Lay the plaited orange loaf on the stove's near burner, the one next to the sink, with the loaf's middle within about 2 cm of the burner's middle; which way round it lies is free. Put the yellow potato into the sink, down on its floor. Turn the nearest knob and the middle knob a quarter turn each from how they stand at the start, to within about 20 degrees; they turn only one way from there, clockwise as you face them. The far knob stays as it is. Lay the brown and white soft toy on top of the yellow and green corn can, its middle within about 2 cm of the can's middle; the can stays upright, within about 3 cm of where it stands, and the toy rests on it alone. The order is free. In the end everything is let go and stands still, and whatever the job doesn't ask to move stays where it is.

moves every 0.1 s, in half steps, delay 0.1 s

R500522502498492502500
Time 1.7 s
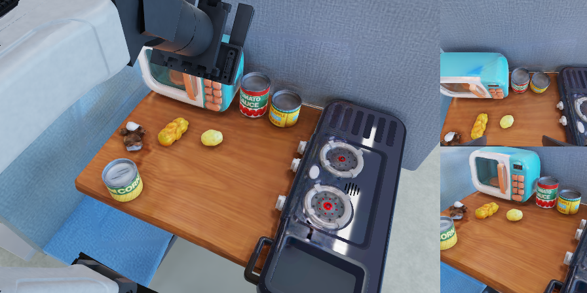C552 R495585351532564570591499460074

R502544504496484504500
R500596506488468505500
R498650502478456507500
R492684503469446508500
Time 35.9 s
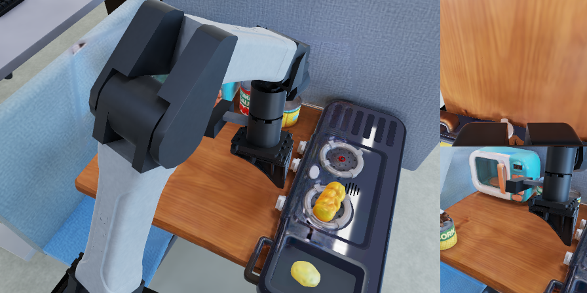C552 R526637328497597474540525588000

R498512496
R500506498
hold
hold
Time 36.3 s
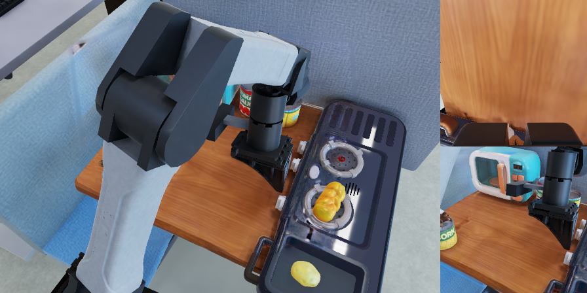C552 R526639328496596473540527588000

R500500500500500500538
R500500502500500500538
R500500502500500500525
hold
hold
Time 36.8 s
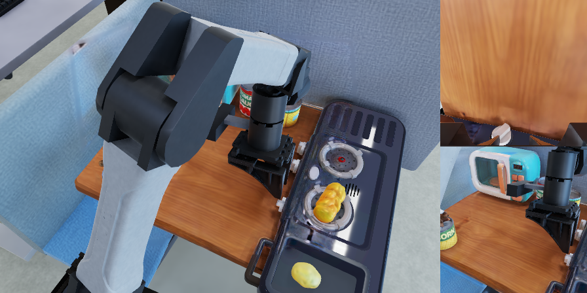C552 R526639328497596473540526588038

hold
hold
hold
hold
hold
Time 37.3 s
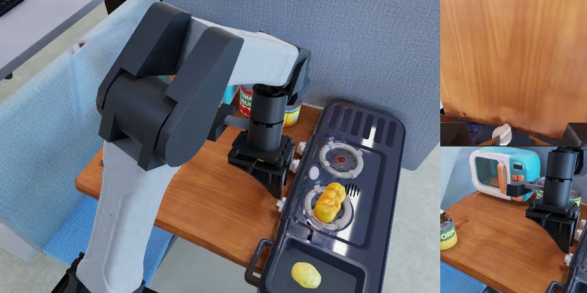C552 R526639328496596473540526588038

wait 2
R498502500500500500505
R498506496500500500505
R498508494
R496510494
R495510492
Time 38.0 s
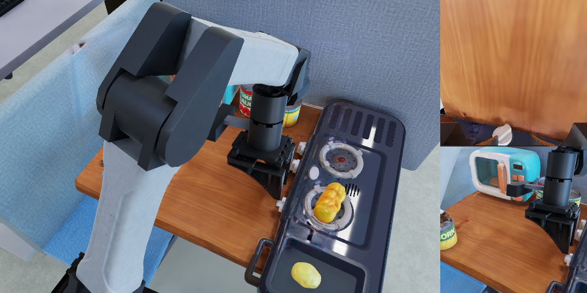C552 R526639328496596473540527588043

R495510492
R496508494
R498506500
R500504500
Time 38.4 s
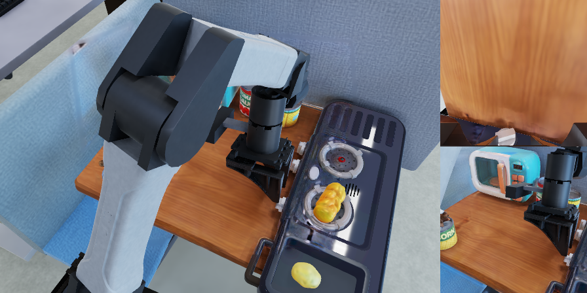C552 R525640327496596471540528587043

R498502500
hold
hold
hold
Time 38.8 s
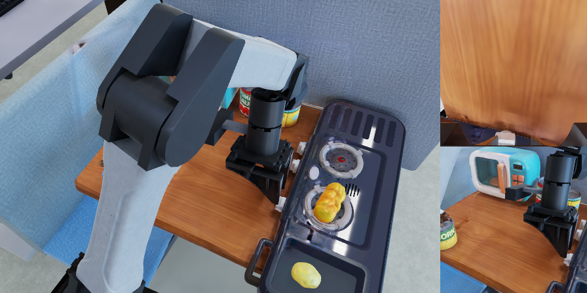C552 R525641326496596471540528587043

hold
hold
R502496502
R502496502
R502496502
R502496502
R502496502
R502496502
R502496502
R502496502
R502496502
R502496502
hold
hold
hold
R502496502
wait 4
R497478510502500498495
R493458518502500498495
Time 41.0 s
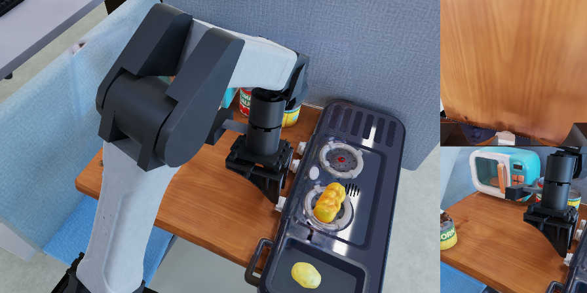C552 R525640327495596472540527588040

R514456565519500491489
R535466606533502482489
R539484621539502482489
R529500612535500486489
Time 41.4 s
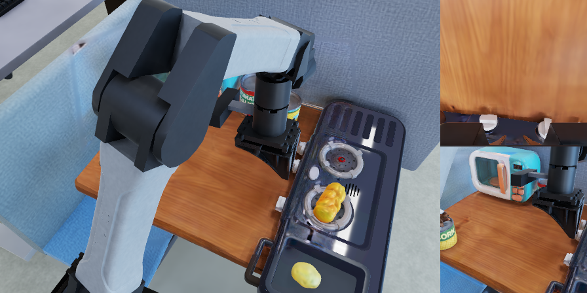C552 R532632340506599489541508591024

R510530571518502497489
R498554540506502502493
R493564514496502508494
R492562498491502509495
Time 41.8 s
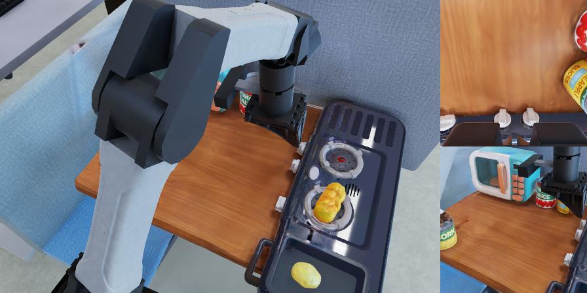C552 R536631350512599502541493591000

R491554487489502509500
R495548484492500507500
R491548485489500509500
R487548483489500509500
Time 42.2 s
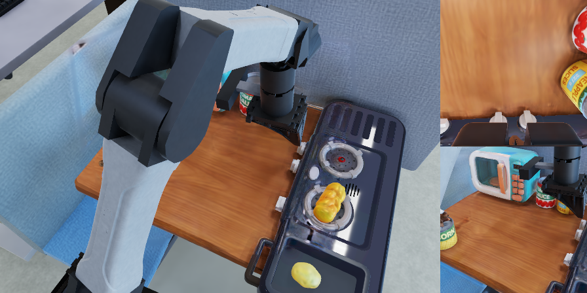C552 R536632350512599503541493591000

R487546483489500509500
R487544483489500509500
R489542485489500509500
R489542485489500509500
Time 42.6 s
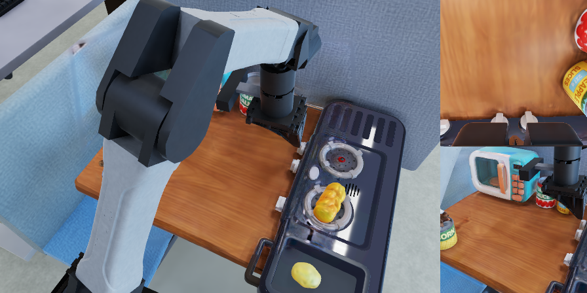C552 R536633350511599502541493591000

R489540487490500507500
R491532489492500505500
R494516494
hold
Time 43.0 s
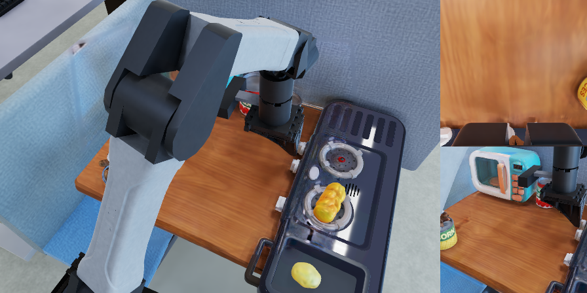C552 R535638348508600498541499591000

hold
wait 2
R500498502500500500538
R500498502500500500538
R498498500500500500526
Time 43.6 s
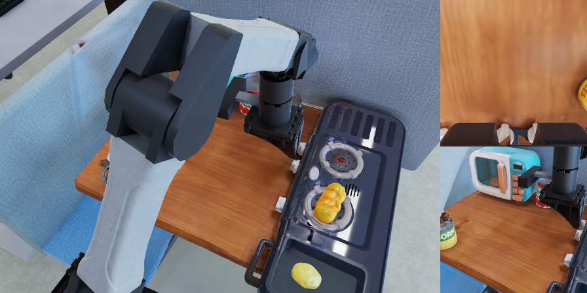C552 R535638349509600499541497591032

R496502496498502502505
R496502496
hold
hold
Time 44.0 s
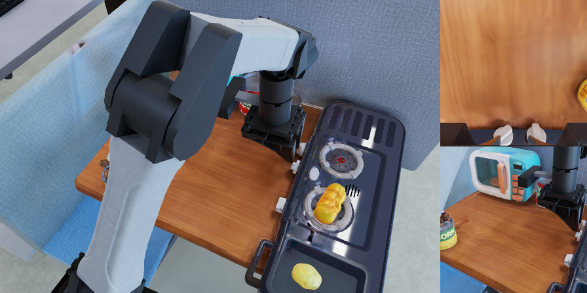C552 R535638348508600498541499591037

hold
hold
hold
hold
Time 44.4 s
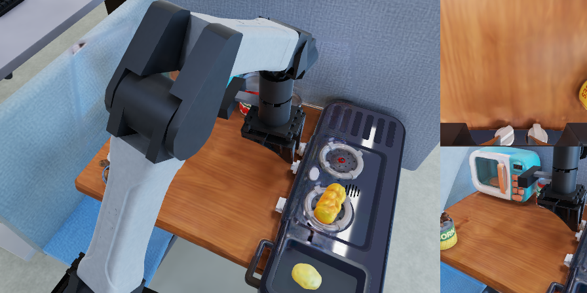C552 R535638347507600497541500591037

R502498504
R504496504
R504496506
R504496504
R504496504
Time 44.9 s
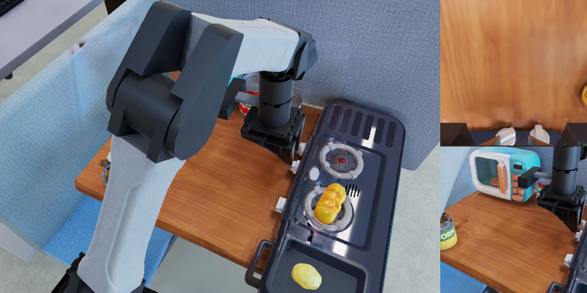C552 R535638347507600497542500591037

R502496504
R502496504
R502496502
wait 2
R500502500
R498504500
R498506498
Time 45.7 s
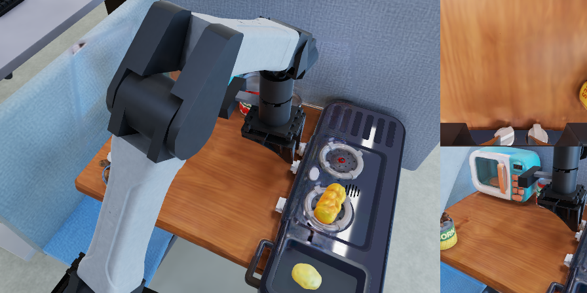C552 R535638348508600498542499591037

R496508494
R495510492
R493510492
R493510490
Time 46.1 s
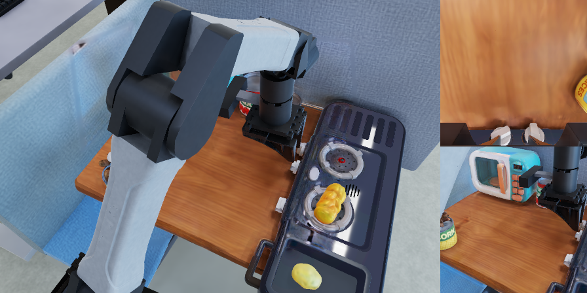C552 R536638349509600499542497591037

R491510489
R491510489
R491510489
R493510490
R495506492
R496502496
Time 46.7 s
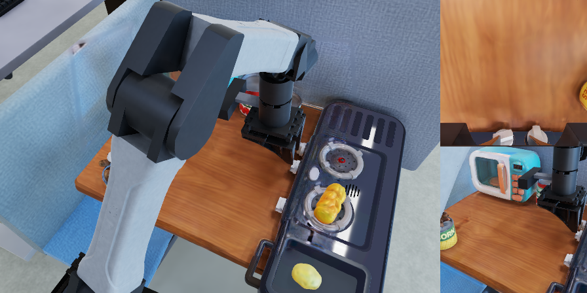C552 R535639348508600497542499591037

hold
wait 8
R496480506
R493462512
R487442479
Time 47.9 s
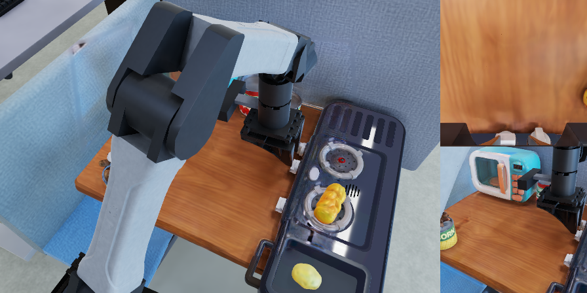C552 R533639346505600495542503591037

R489424455504498496500
R484422433504498496500
R487430427
R494452437
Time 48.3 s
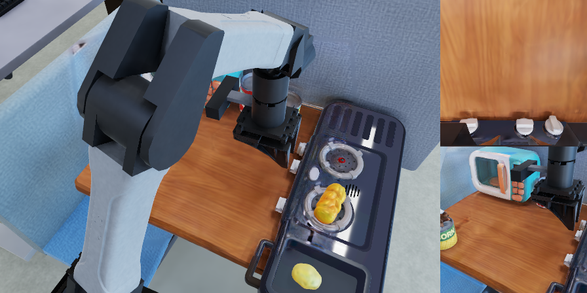C552 R530629337506600496542501591037

R495470452498496500500
R496482474
R501486488
R502486492
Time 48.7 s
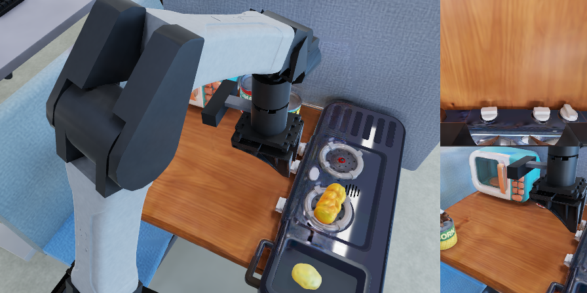C552 R529627333506600495541502591037

R502484494
R502484494
R502484494
R504486496
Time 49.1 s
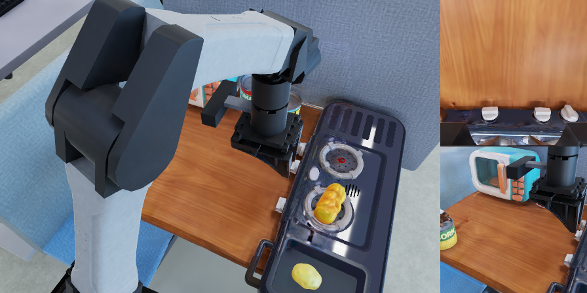C552 R529627333506600495540502592037

R504492496
R504496498
hold
hold
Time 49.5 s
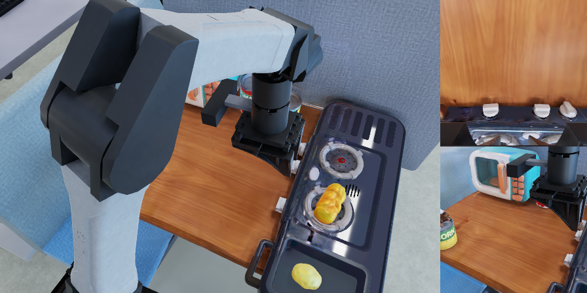C552 R529626332506600496540501592037

hold
hold
hold
hold
